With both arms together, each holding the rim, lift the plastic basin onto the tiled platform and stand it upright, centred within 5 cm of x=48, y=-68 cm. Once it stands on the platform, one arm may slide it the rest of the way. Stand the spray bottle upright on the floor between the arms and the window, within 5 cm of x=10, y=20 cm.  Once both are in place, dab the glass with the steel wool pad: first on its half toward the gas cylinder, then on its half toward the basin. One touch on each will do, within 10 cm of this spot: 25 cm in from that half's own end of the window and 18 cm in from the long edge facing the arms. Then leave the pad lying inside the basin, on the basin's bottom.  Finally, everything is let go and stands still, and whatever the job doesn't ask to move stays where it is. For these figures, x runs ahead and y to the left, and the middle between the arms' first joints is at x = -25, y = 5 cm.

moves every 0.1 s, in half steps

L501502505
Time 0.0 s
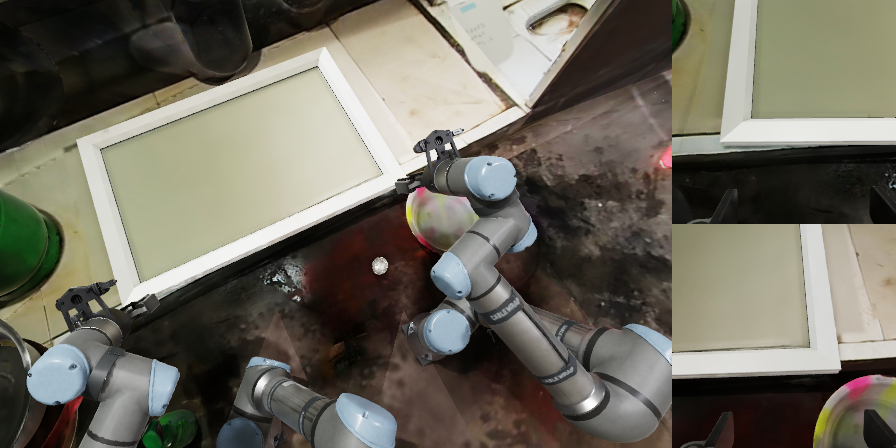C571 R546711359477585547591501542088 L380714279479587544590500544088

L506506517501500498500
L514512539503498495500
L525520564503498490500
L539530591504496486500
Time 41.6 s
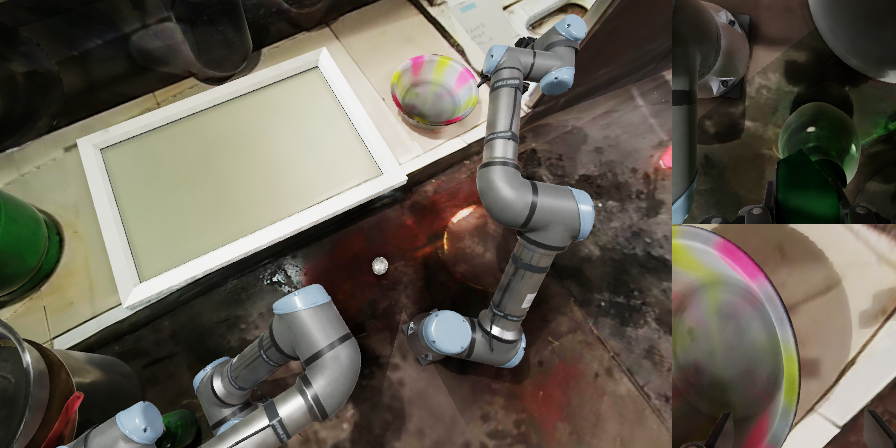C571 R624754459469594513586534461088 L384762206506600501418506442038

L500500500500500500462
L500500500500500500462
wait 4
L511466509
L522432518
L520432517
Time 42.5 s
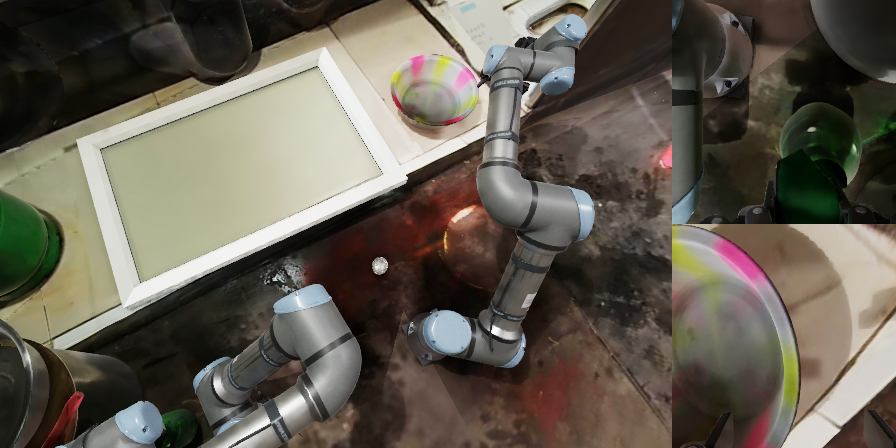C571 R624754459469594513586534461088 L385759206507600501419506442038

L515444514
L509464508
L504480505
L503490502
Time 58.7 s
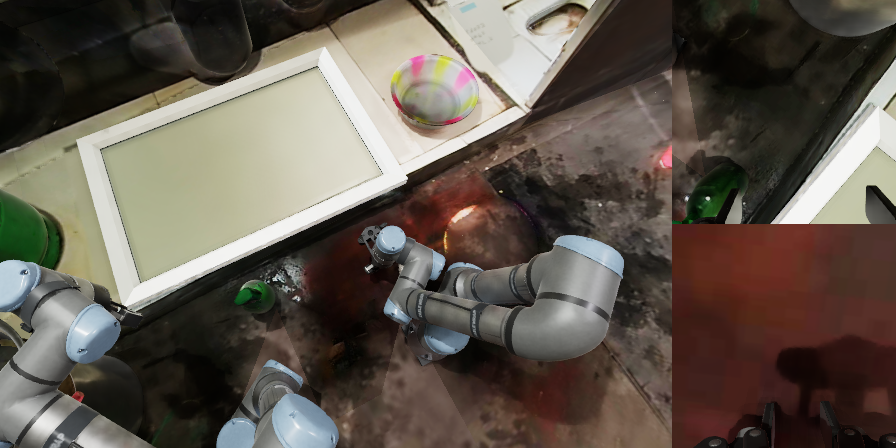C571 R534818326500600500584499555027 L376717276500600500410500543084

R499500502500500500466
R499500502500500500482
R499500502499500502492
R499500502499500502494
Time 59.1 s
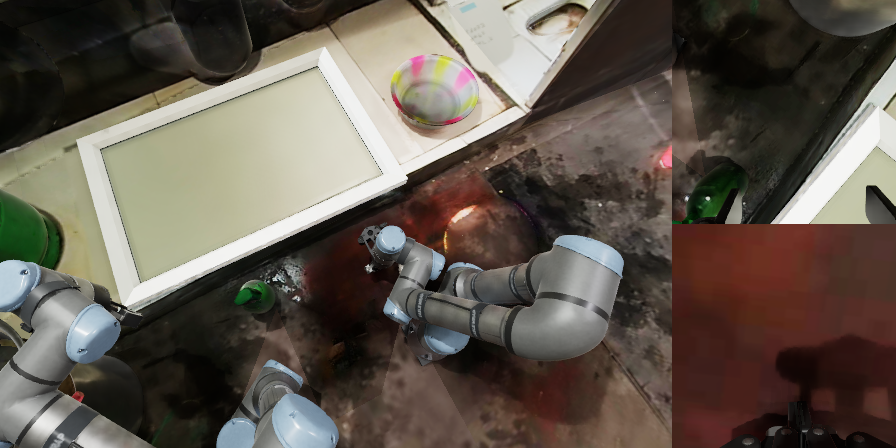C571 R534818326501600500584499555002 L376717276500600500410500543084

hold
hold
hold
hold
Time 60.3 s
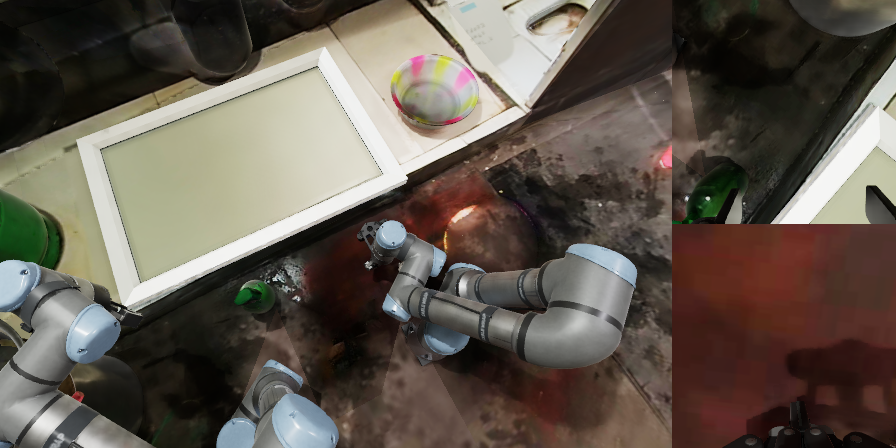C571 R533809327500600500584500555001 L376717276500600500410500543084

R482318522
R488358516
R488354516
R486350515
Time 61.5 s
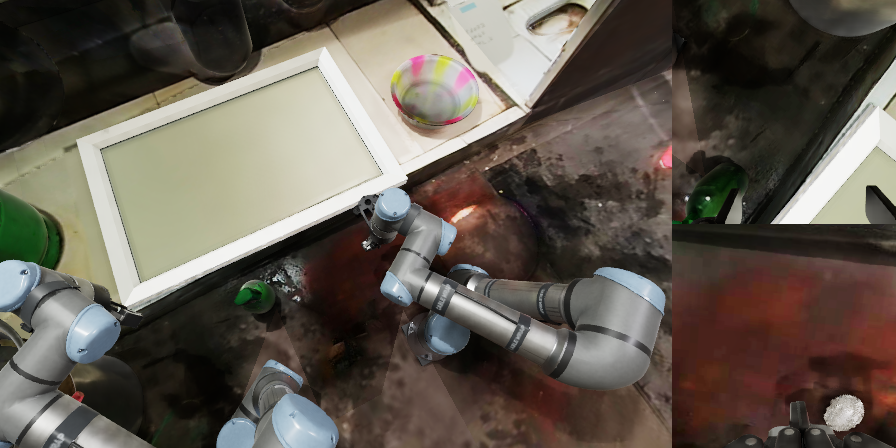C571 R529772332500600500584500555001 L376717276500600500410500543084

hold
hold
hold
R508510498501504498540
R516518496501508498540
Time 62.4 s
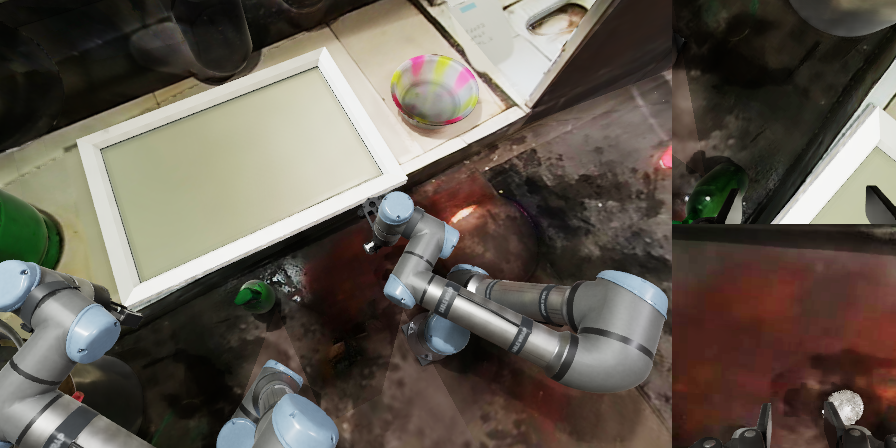C571 R532775331500600500586500550040 L376717276500600500410500543084

R530540492500516500540
R527536493500514500540
R527536493500514500540
R528538491500514500534
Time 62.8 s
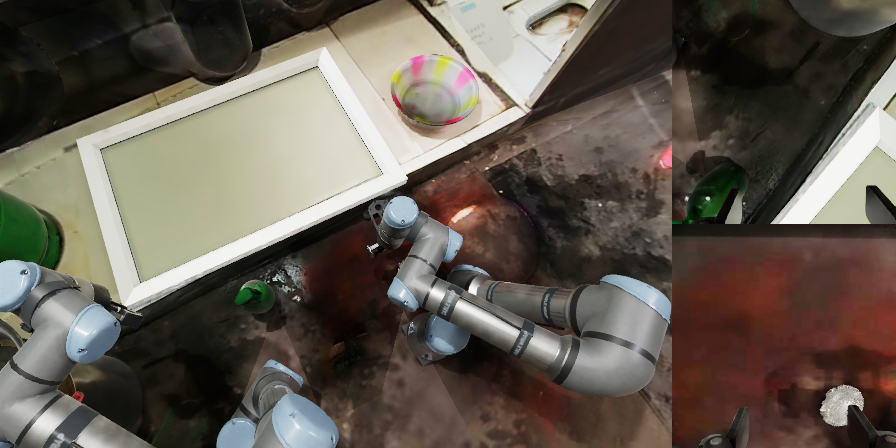C571 R535780330500600500589500545075 L376717276500600500410500543084

R530538492500514500518
R530540492500514500508
R530540492500514500507
R530540492500514500500
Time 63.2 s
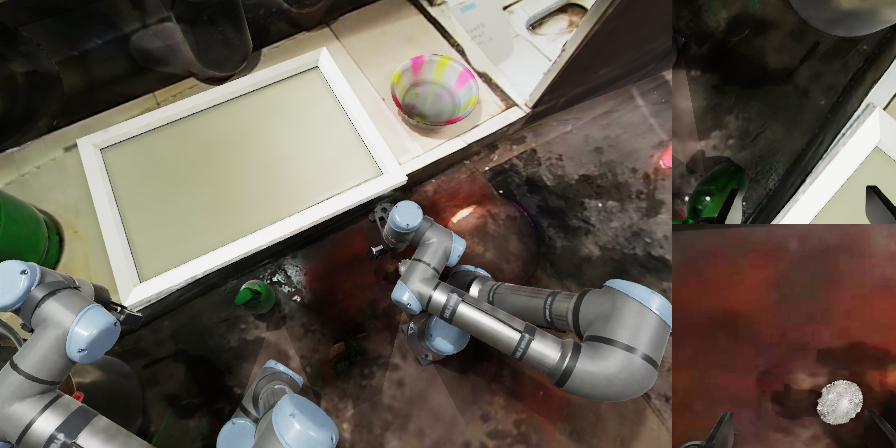C571 R539784329500600500592500540088 L376717276500600500410500543084

R531540490500516500500
R528536491500514500500
R528536491500514500500
R530538492500514500500
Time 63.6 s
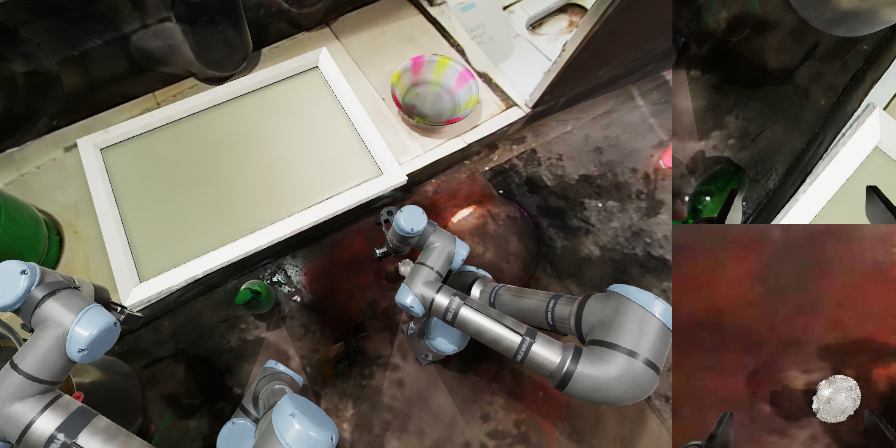C571 R542789328500600500594500534088 L376717276500600500410500543084

R530538492500514500500
R530540492500514500500
R530540492500514500500
R530540492500516500500
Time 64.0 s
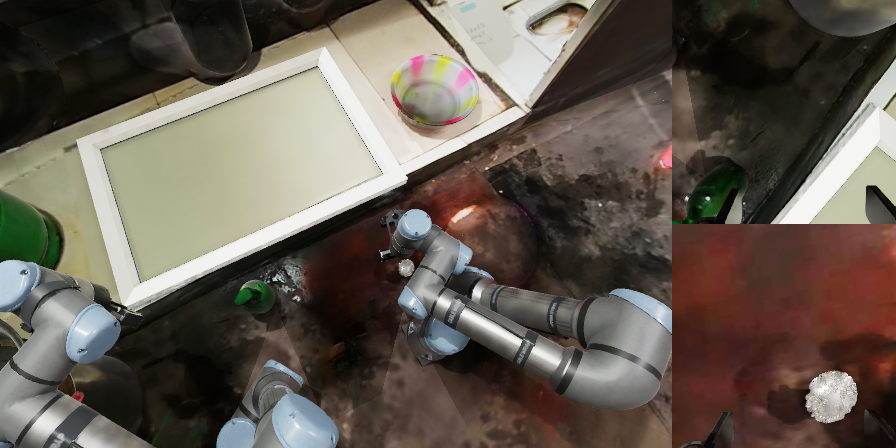C571 R546793327500600500596500529088 L376717276500600500410500543084

R530540492500516500500
R528536491500514500500
R527534493500512500500
R525532494500512500500
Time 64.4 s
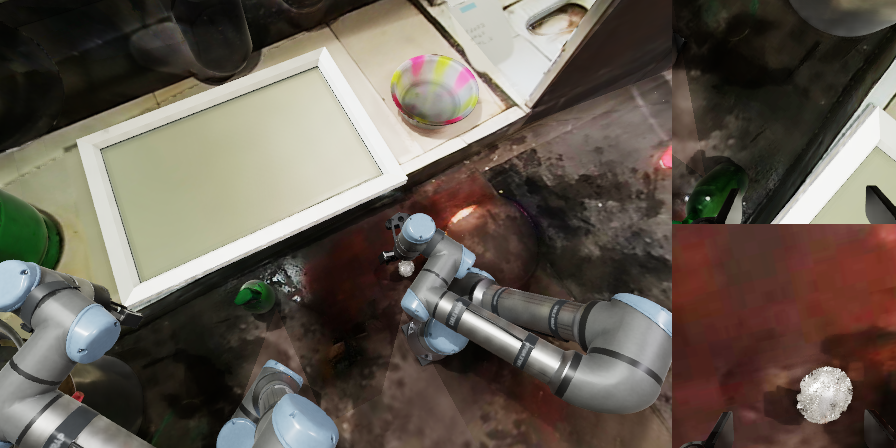C571 R549797326500600500597500523088 L376717276500600500410500543084

R523530493500510500500
R522528494500510500500
R519526495500510500500
R516522496500508500500
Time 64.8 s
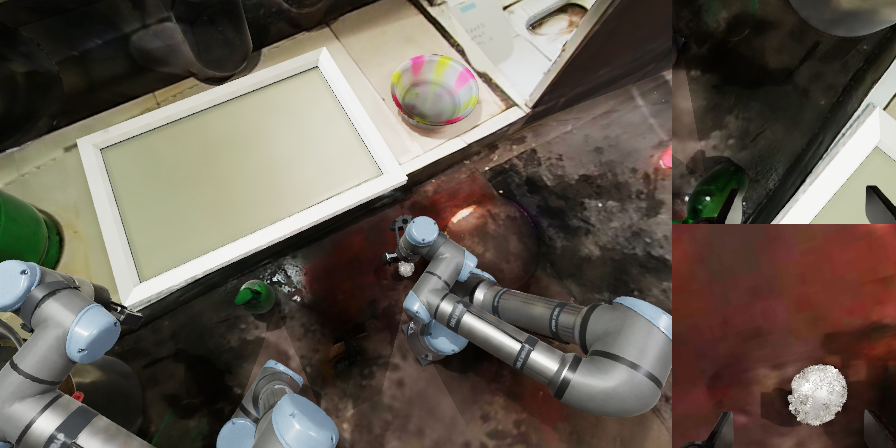C571 R552801326500600500598500519088 L376717276500600500410500543084

R516520496500508500500
R514518496500508500500
R514518496500506500500
R512516495
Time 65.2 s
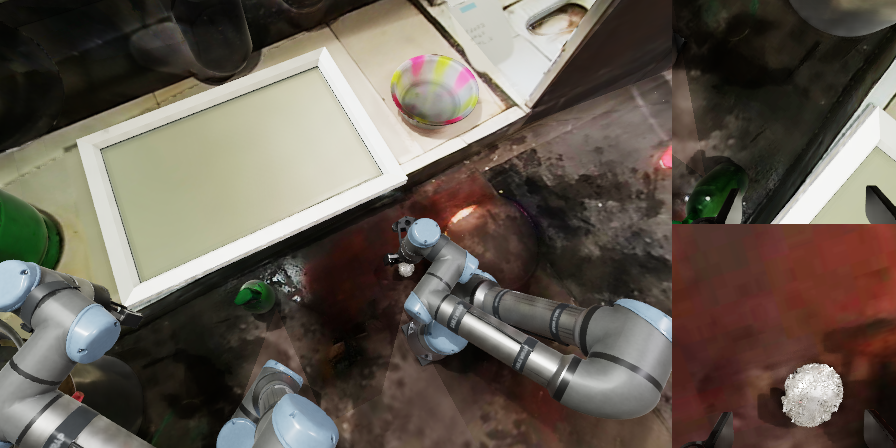C571 R554803325500600500599500516088 L376717276500600500410500543084

R511514497500504500500
R509512496
R508512498500504500500
R508510498
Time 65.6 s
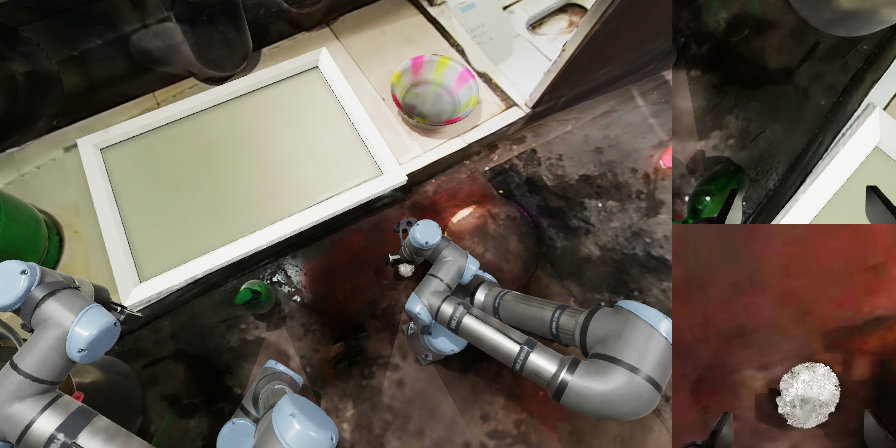C571 R555804325500600500599500515088 L376717276500600500410500543084

R506510497500504500500
R506510497
R506510497
R505508499500504500500
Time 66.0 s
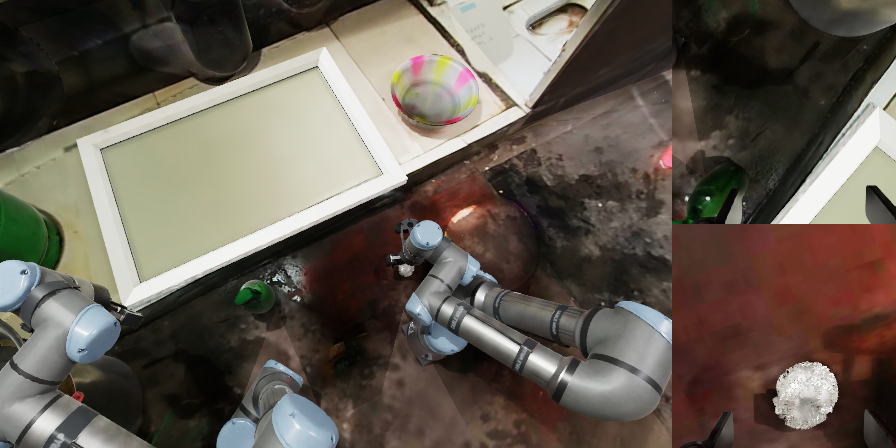C571 R555805325500600500599500513088 L376717276500600500410500543084

R505508499
R505508499
R505508499
R505508499500504500500
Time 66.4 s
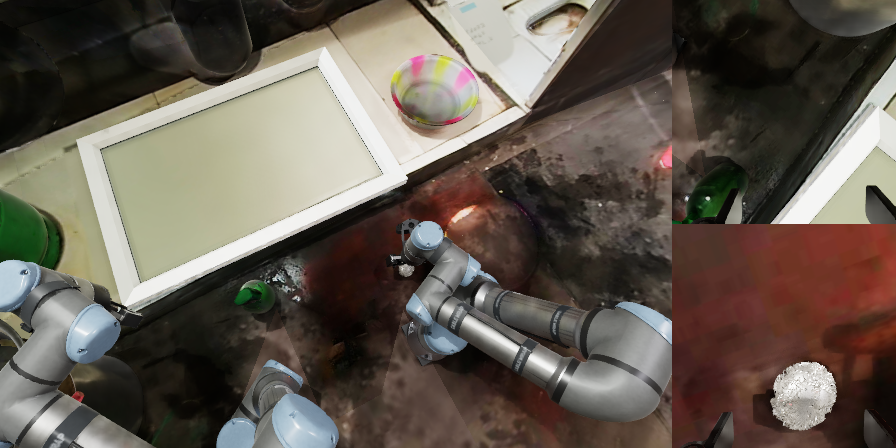C571 R556806325500600500599500512088 L376717276500600500410500543084

R505508499
R506510497
R505508499
R505506499
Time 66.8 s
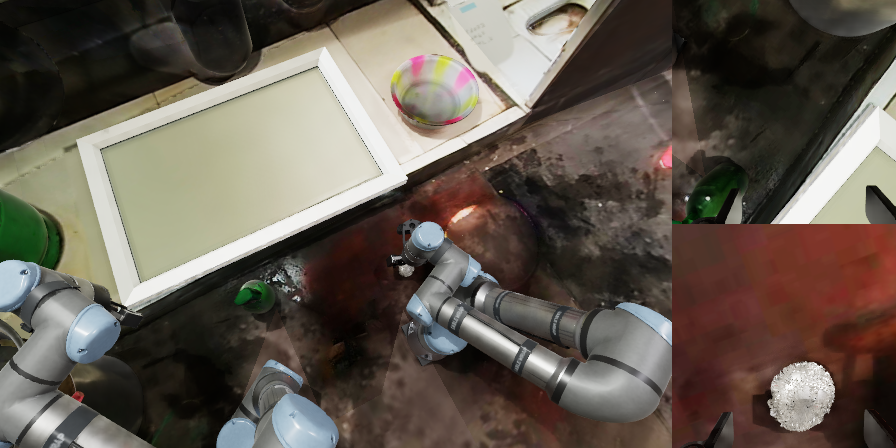C571 R557806325500600500599500511088 L376717276500600500410500543084

R503504499
R503504499
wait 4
R501512498
R503518499
R503524499
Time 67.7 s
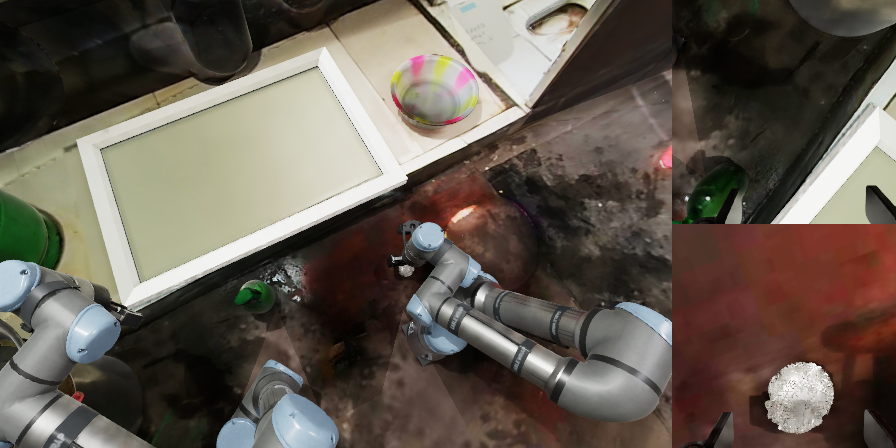C571 R557808324500600500599500511088 L376717276500600500410500543084

R503526499
R503526499
R503526499
R503522499
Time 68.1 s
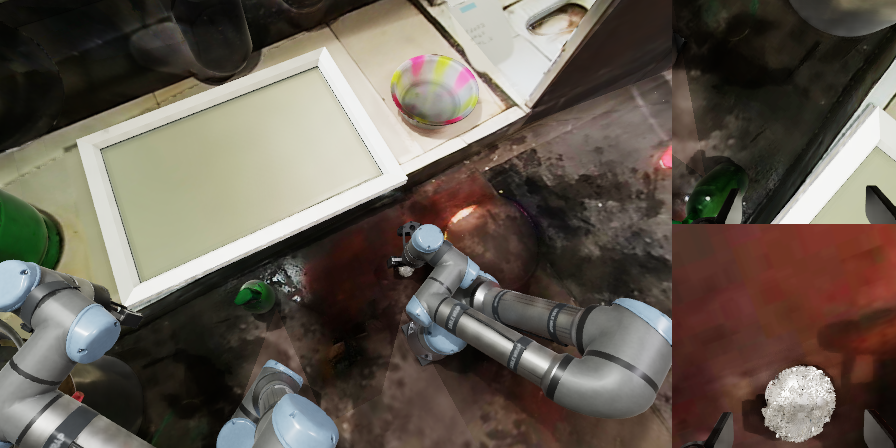C571 R557811324500600500599500511088 L376717276500600500410500543084

R502520501
R500518500
R500516500
R500516500
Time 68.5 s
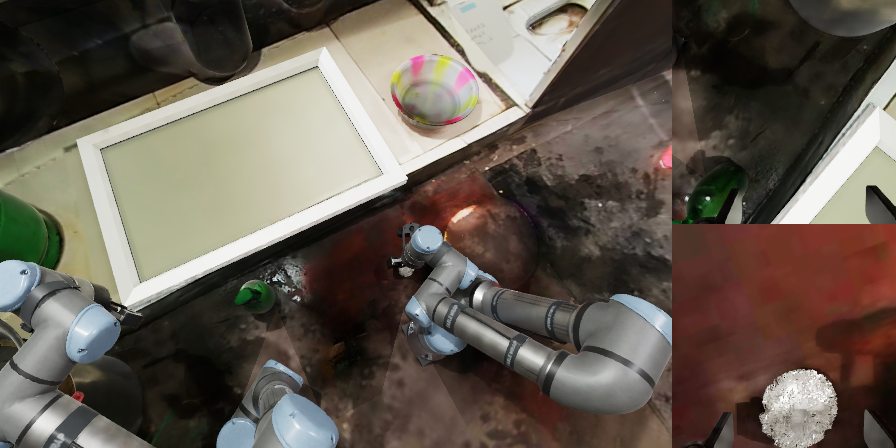C571 R558813324500600500599500511088 L376717276500600500410500543084

R500514500
R500512500
R500512500
R500510500
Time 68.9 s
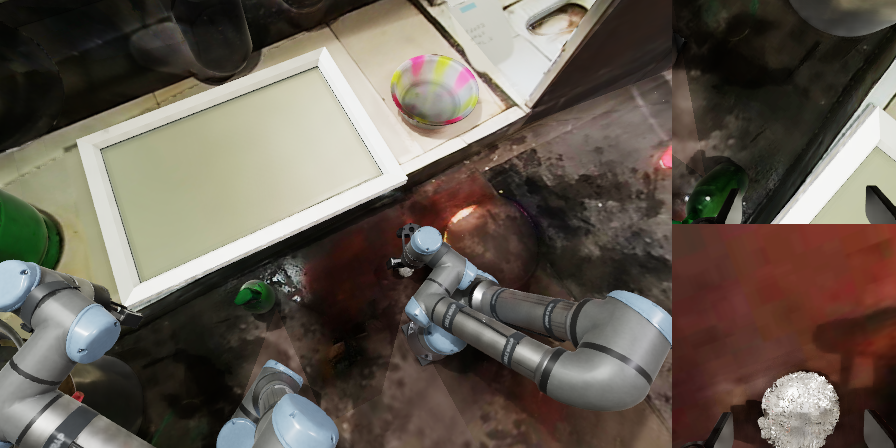C571 R558815324500600500599500511088 L376717276500600500410500543084

R500510500
R500508500
R500508500
R500508500
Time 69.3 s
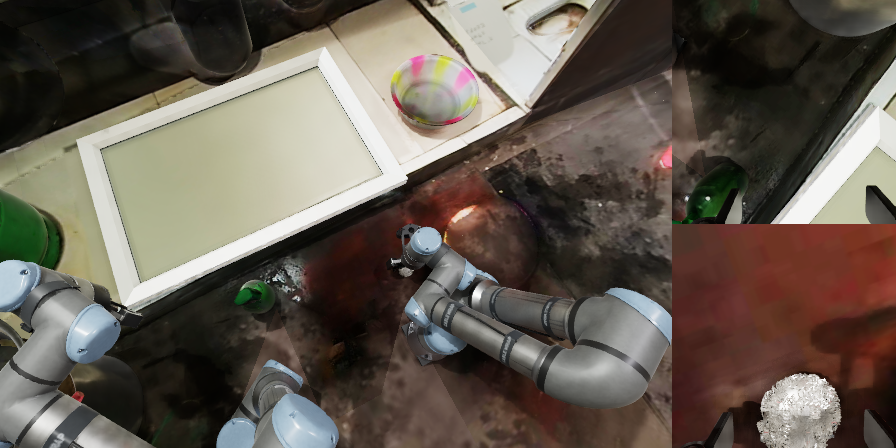C571 R558816324500600500599500511088 L376717276500600500410500543084

R500508500
R500508500
R500508500
R500508500
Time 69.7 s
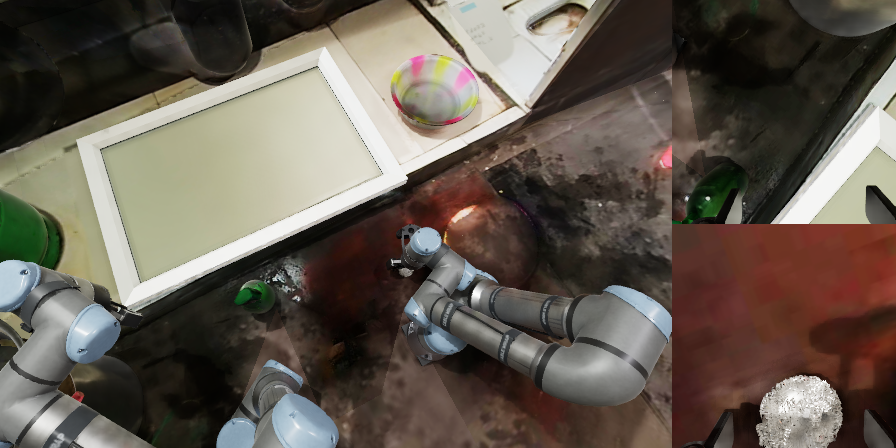C571 R558817324500600500599500511088 L376717276500600500410500543084

R500508500
R500508500
R500506500500500500460
R498504499500500500460
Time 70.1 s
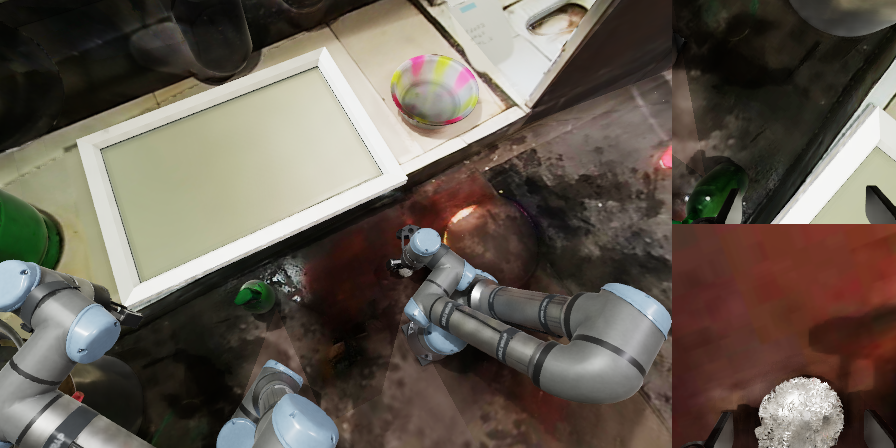C571 R558818324500600500599500511088 L376717276500600500410500543084

R497502501500500500460
R497500501
R497500501500500500460
R499498502500500500460
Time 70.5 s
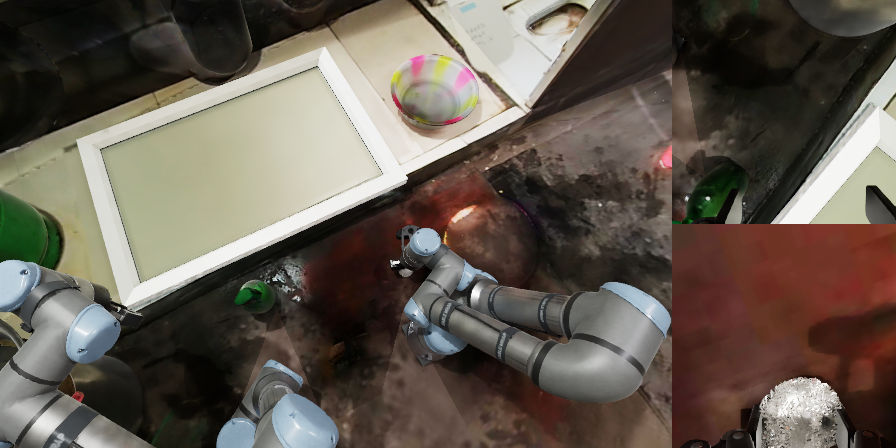C571 R558818324500600500599500511051 L376717276500600500410500543084

R500498500500500500460
R499498502500500500460
R499498502500500500460
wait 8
R491454507
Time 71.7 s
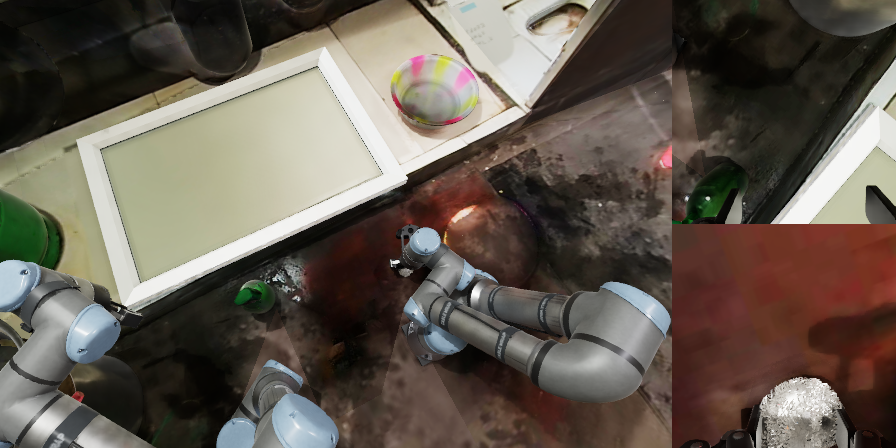C571 R557818325501600500599499511051 L376717276500600500410500543084

R481408517
R471364525
R467336529
R465320533
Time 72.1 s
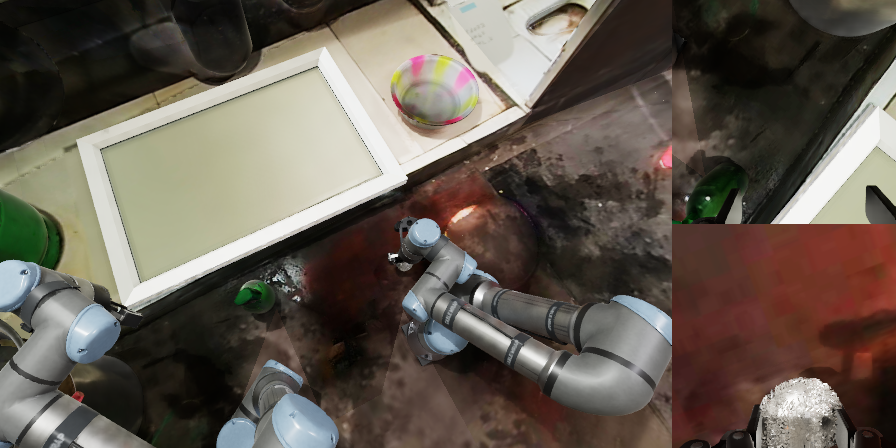C571 R554804327501600500599499511051 L376717276500600500410500543084

R474358524
R474354524
R473350526
R468336530
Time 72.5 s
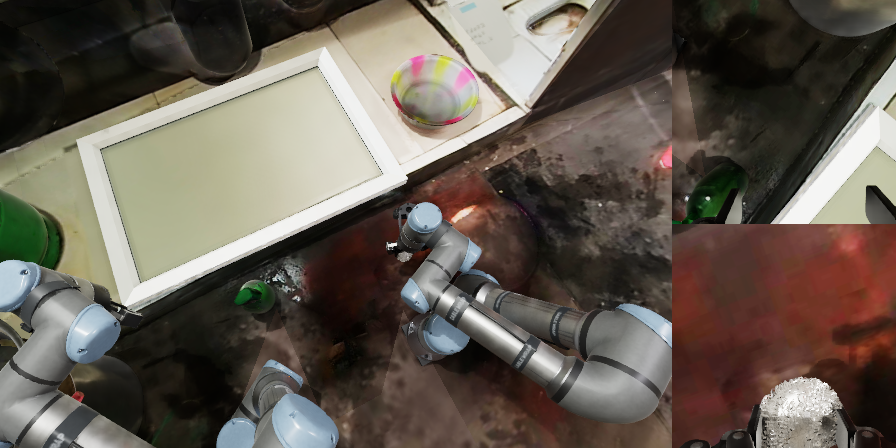C571 R551786331501600500599499511051 L376717276500600500410500543084

R476368525
R484408516
R492448509
R495474504
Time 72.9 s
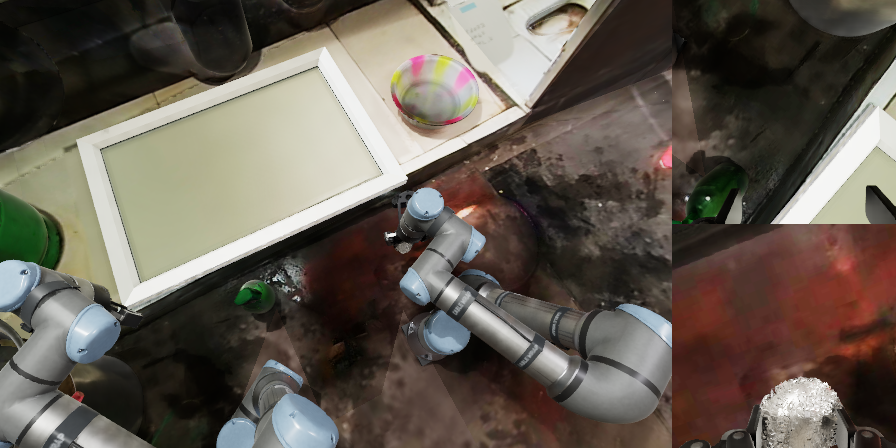C571 R548773333500600500599500511051 L376717276500600500410500543084

R499488502
R499494502
hold
hold
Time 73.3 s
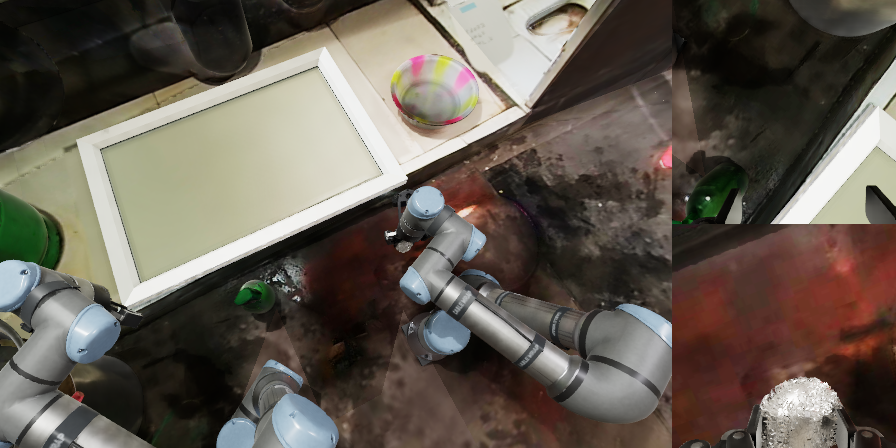C571 R548772333500600500599500511051 L376717276500600500410500543084

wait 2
R494496503
R478486513500496500490
R454468526500490500490
R421450544502484501490
R385430562502476501490
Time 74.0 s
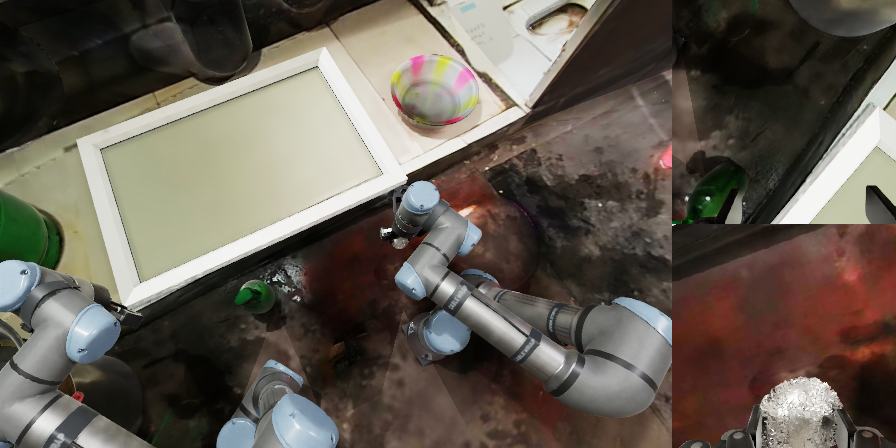C571 R543769336500600500599500514051 L376717276500600500410500543084

R344416580502468501490
R305408594502462501490
R267408604502456501490
R311432581502464501490
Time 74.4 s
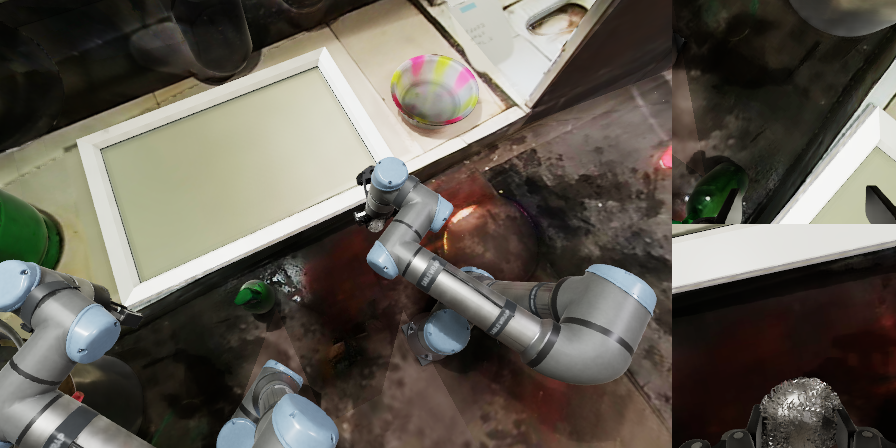C571 R522758347500600501596500528051 L376717276500600500410500543084

R284440584503462502490
R256450584502458504490
R299464565501466503490
R260472568502460504490
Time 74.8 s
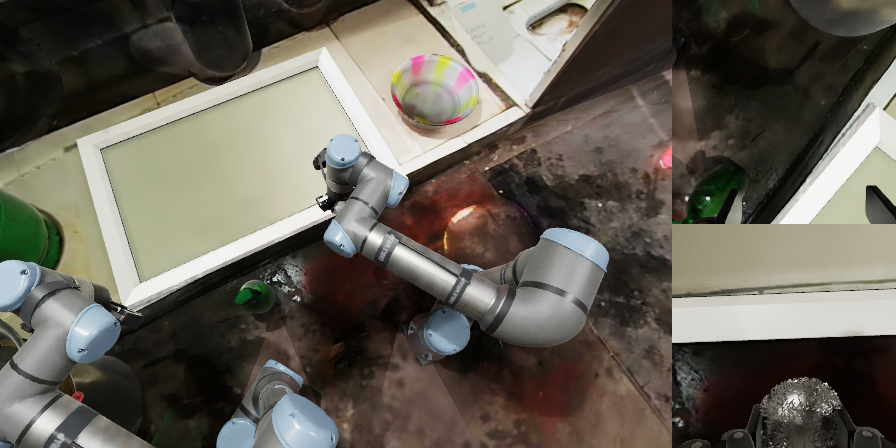C571 R496751357499600502590500543051 L376717276500600500410500543084

R227488565503456502490
R276496549502464501490
R241512545503458502490
R218532538503454502490
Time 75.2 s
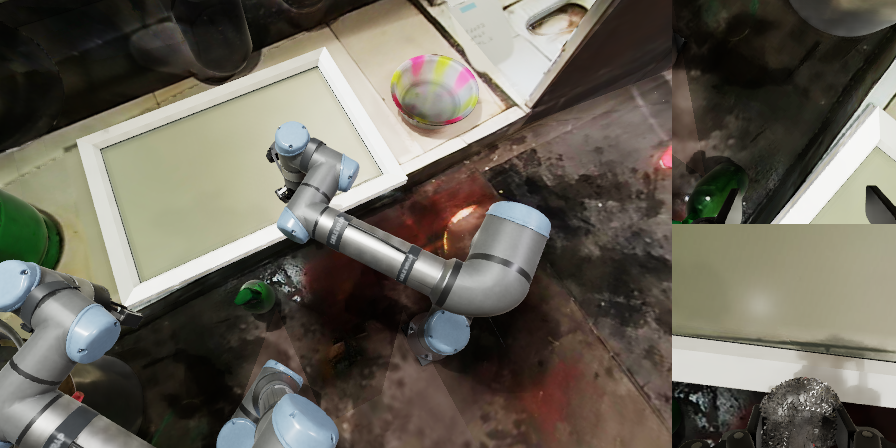C571 R467750364498600502582501557051 L376717276500600500410500543084

R271530525502464501490
R246550517502458501490
R232570505502456501490
R288560498502464501490
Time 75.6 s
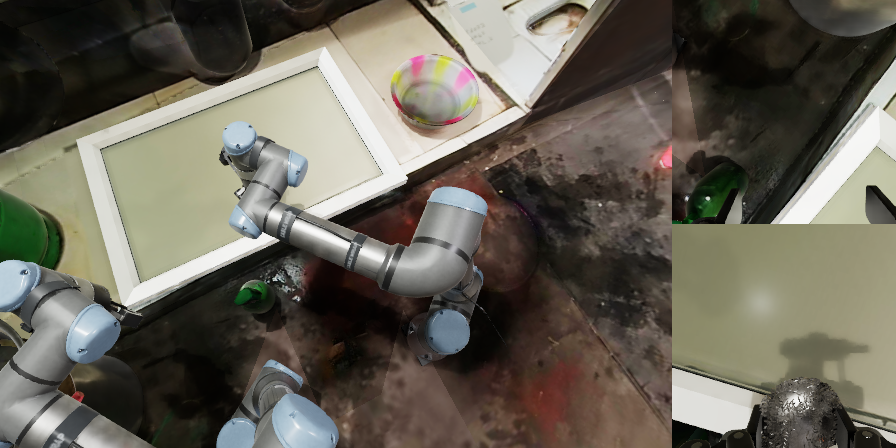C571 R437756367497600503571501570051 L376717276500600500410500543084

R270580488502462501490
R269594475503462502490
R317578476502470501490
R312592468502468501490
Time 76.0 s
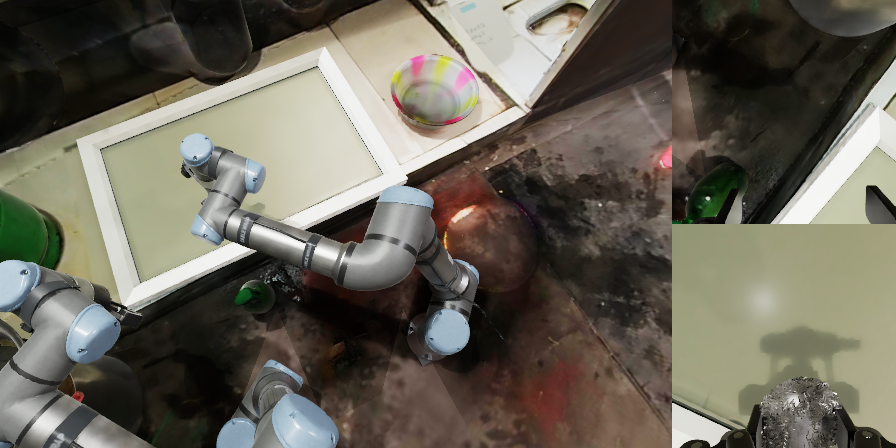C571 R411765365496600503560500580051 L376717276500600500410500543084

R319600461502468501490
R323606454502466501490
R338606451502468501490
R364594455502472501490
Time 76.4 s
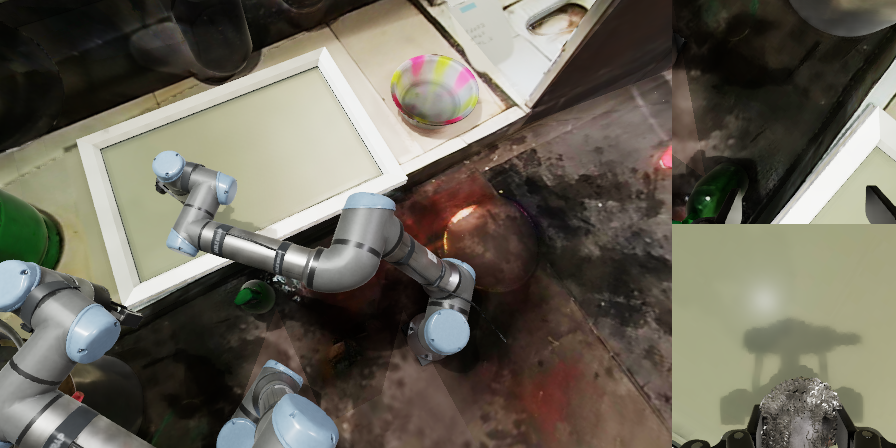C571 R390777361495600503549500587051 L376717276500600500410500543084

R401572463502480501490
R436548474502486501490
R464528483502492501490
R480514491
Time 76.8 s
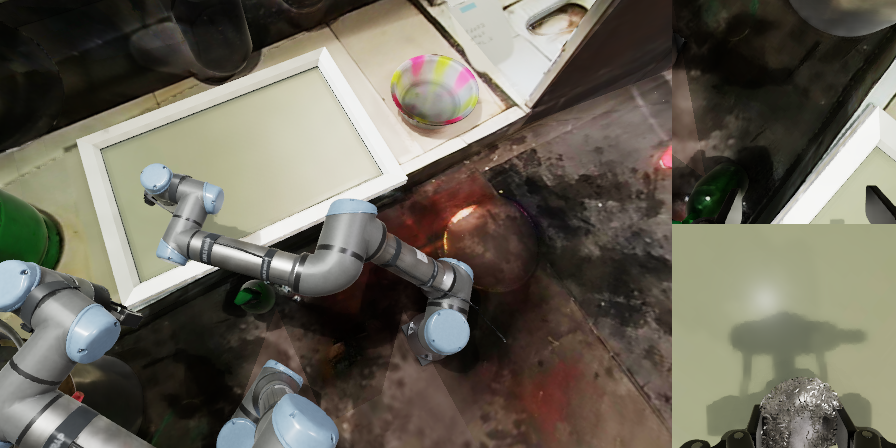C571 R381784357494600503543500590051 L376717276500600500410500543084

R490508494
R495504497
R497502498
R497502498
R498502496
R498502496
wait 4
R499504497
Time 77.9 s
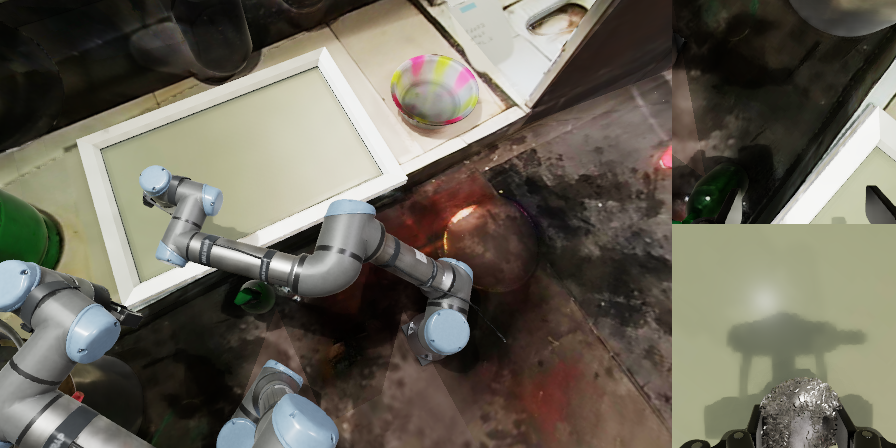C571 R380784357494600504542499591051 L376717276500600500410500543084

R500506500
R500508500
R500508500
R500508500
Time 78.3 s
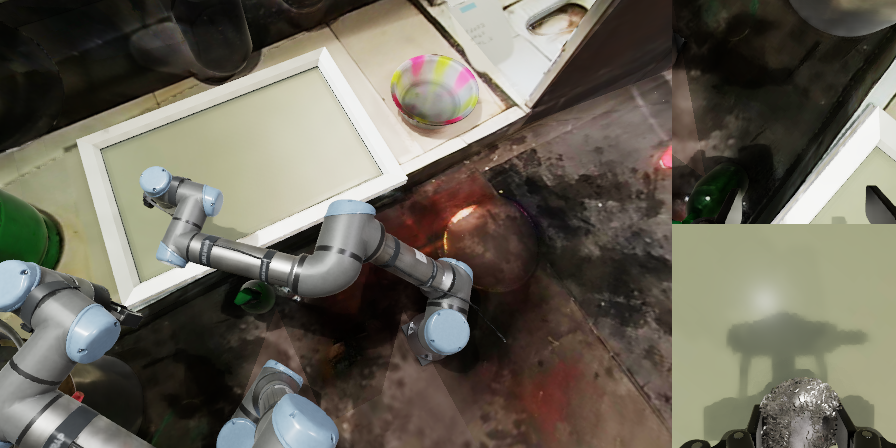C571 R380785357494600504542499591051 L376717276500600500410500543084

R500508500
R502508501
R501508503
R501508503
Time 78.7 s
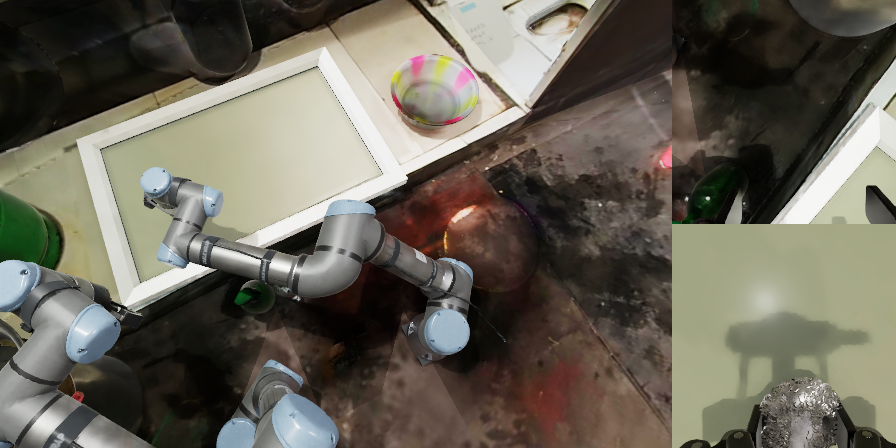C571 R380786357494600504542499591050 L376717276500600500410500543084

R501508503
R501508503
R502508501
R502508501
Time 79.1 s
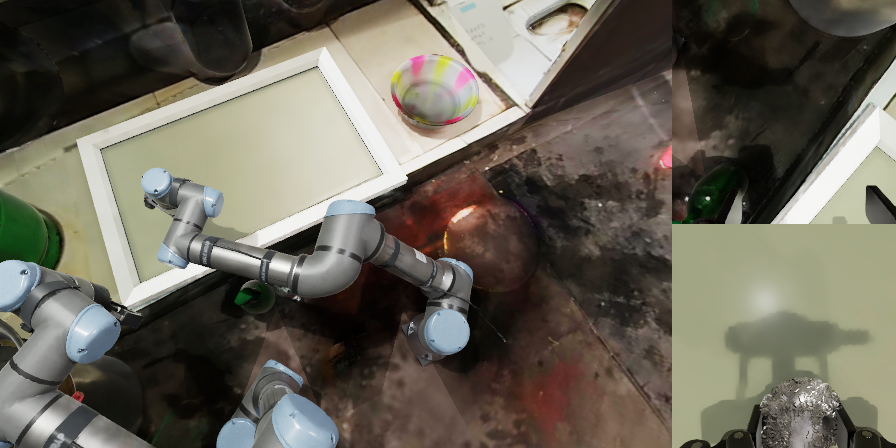C571 R380787357494600504542499591050 L376717276500600500410500543084

R502508501
R501508503
R501508503
R501508503
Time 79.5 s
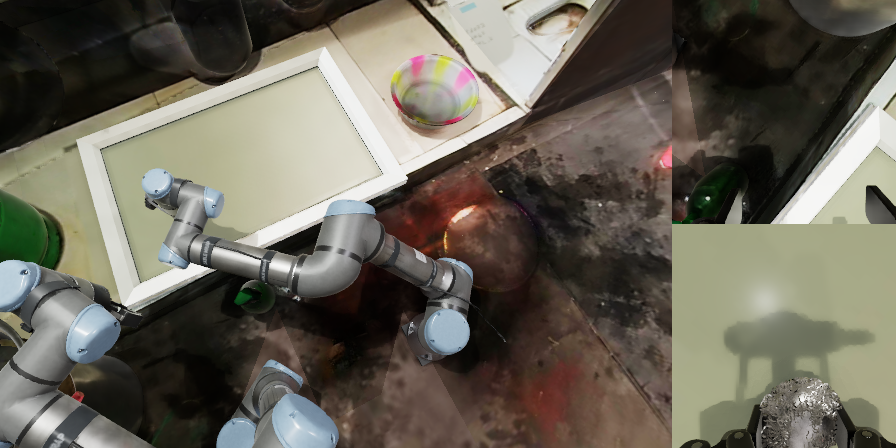C571 R380788357494600504542499591050 L376717276500600500410500543084

R501510503
R502508501
R502510501
R500500500
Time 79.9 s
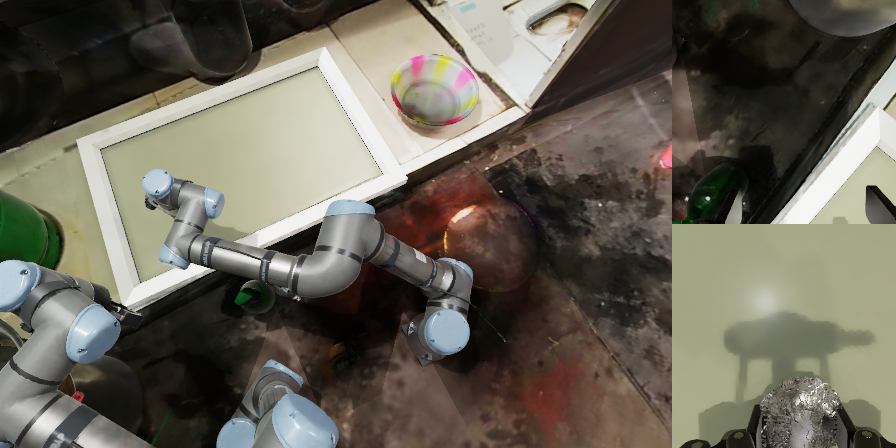C571 R379788357493600504542499591050 L376717276500600500410500543084

R500500500
R500498500
R500496500
R500496500
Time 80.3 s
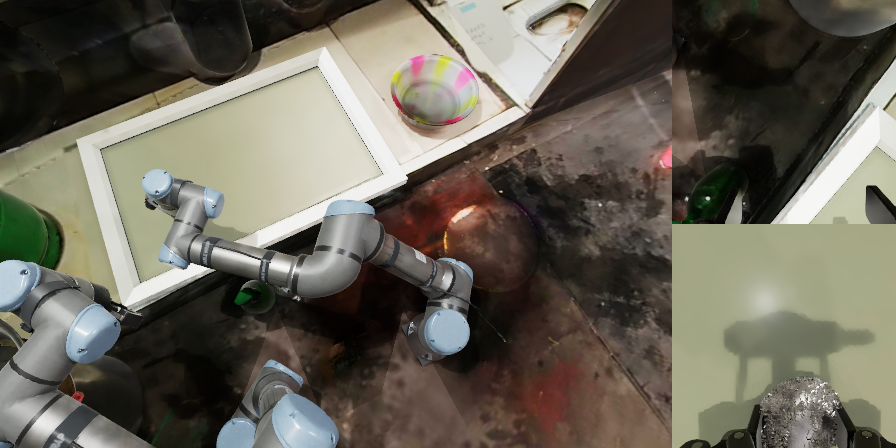C571 R379788357494600504542499591050 L376717276500600500410500543084

R510456506
R522418510
R522420510
R518428513
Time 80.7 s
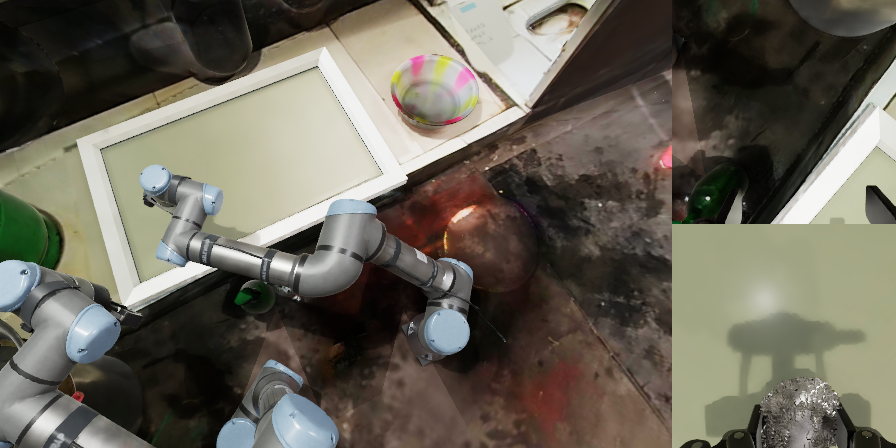C571 R381782357494600504542499591050 L376717276500600500410500543084

R511454509
R508472507
R504482505
R502488504
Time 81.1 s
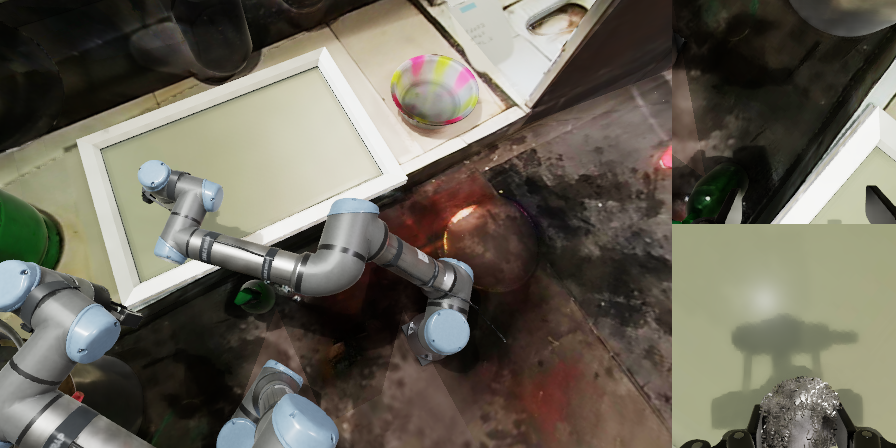C571 R382779358494600504542499591050 L376717276500600500410500543084

R502490504
R502492504
R502492504
R501492503
R501494503
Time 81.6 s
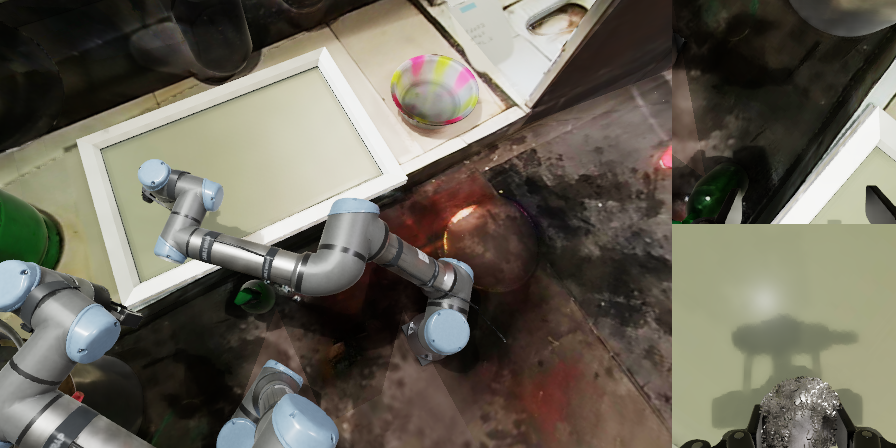C571 R382778358494600504542499591050 L376717276500600500410500543084

R502496501
R502496501
R502496501
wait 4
R512498514500502500490
R548498552500510500490
R602502602498520499490
R671504654498532496490
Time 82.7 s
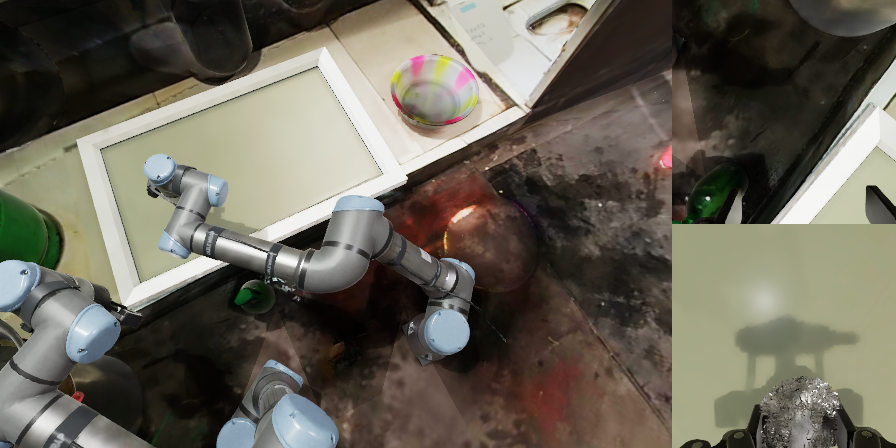C571 R387778363494600504545499589050 L376717276500600500410500543084

R655504635499528497490
R709508661498536496490
R663506617499528497490
R723512638498536496490
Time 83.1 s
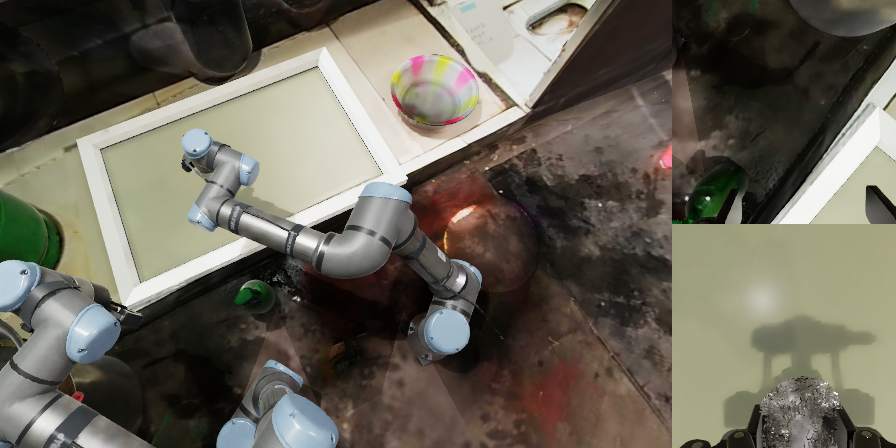C571 R409779381496600503557499582050 L376717276500600500410500543084

R674510603497528498490
R735516617495538497490
R683512587497530498490
R737518593497538498490
